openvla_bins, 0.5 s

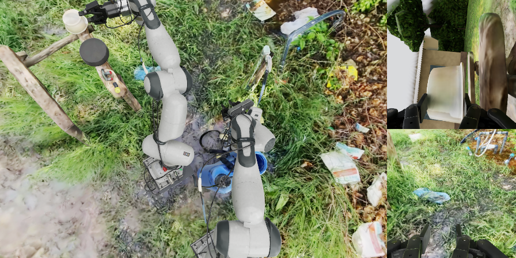R 169 -126 1314, -43 -55 72, 87 -48 14, 40. L -530 -534 1229, -94 32 -11, -4 21 98, 54. Camera 1780, 0 -28 -96

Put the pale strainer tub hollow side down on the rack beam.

128 128 128 128 128 128 115 129 129 133 128 127 128 42
